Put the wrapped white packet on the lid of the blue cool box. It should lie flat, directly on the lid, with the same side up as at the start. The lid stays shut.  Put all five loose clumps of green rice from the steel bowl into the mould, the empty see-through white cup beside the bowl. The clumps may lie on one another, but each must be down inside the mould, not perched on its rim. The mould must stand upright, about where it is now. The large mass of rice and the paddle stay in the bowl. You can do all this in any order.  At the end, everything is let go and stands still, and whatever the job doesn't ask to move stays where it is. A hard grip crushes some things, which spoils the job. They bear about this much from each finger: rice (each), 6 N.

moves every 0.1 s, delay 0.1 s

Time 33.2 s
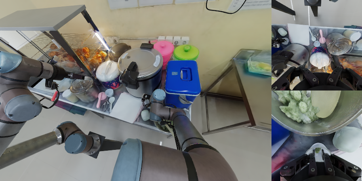C558 R506701335484596522415498447027 L389606350513587548403500526088

R504480495502500499505
R504478495502500499505
R504478494503500498505
R503479493503501498500
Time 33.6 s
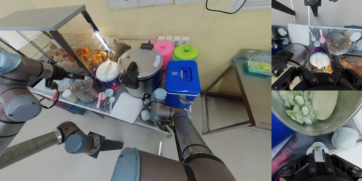C558 R507696334485596524415499447032 L389606350513587548403500526088

R503479492503501498500
R503479492503500498500
R503479492
R503479492502500499500
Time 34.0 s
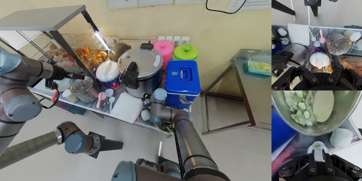C558 R508691333486595526415502448032 L389606350513587548403500526088

R503479491502500498500
R503479491
R503479491503500498500
R502479491503500498500
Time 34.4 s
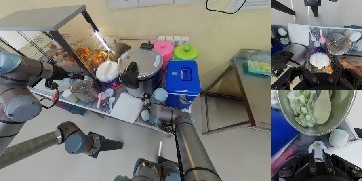C558 R508686331487595528415504448032 L389606350513587548403500526088

R502479490503500498500
R502484492
R501490494
R501494496
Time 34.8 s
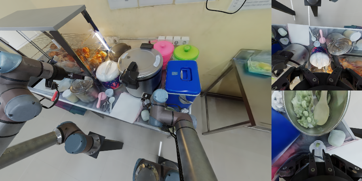C558 R509682329489595530415507448032 L389605350513587548403500526088

R501498497
R501499498
hold
hold
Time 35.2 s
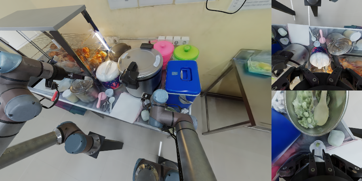C558 R509681328489595531415507448032 L389605350513587548403500526088

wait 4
R513501494498502499500
R545503475492506494500
R582504447485511489500
R609504418477515485500
R592503427480513488500
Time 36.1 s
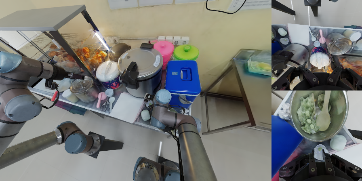C558 R519681323495597526413508451032 L389605350513587548403500526088

R587502417479513489500
R567500428482510492500
R546500446487507494500
R528500465491505496500
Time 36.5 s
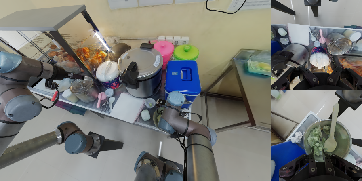C558 R542682303507600507409509460032 L389605350513587548403500526088

R515500480495502498500
R507500491
R503500496
R501500498
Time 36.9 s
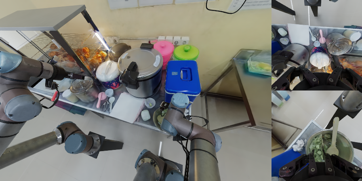C558 R546682298509600503408509462032 L389605350513587548403500526088

hold
hold
R501505501499500501500
R501511502498500502500
R502517502497500502500
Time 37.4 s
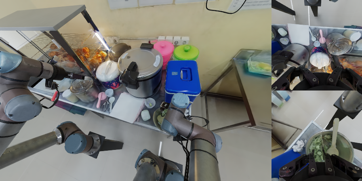C558 R546682298509600502408509461032 L389605350513587548403500526088

R502520503496500503500
R502522503496500503500
R502523502495500503500
R502523502495500503500
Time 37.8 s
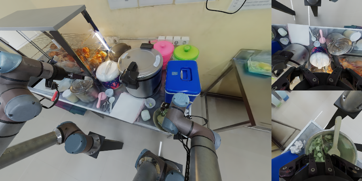C558 R547687298507600499408506461032 L389605350513587548403500526088

R502523502495500503500
R502523502496500503500
R502523501497500502500
R502520501
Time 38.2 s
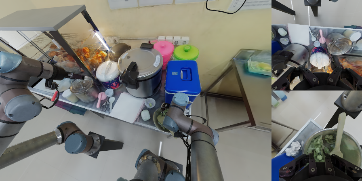C558 R547693298504600494408501461032 L389605350513587548403500526088

R501519500
R500515500
R500512500
R500509500
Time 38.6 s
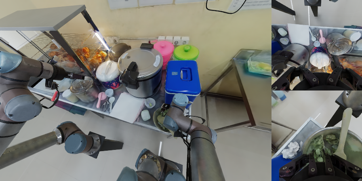C558 R547697298503600493408500461032 L389605350513587548403500526088

R500506500
R500504500
R500503500
R500502501500500500487
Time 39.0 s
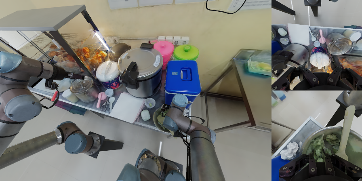C558 R547698298503600493408500461032 L389605350513587548403500526088

R500502501500500500487
R500501501500500500487
hold
hold
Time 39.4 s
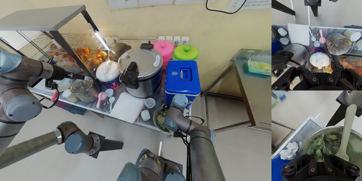C558 R547699298503600493408500461019 L389605350513587548403500526088

hold
R500497500
R500494500
R500489501
R500484501
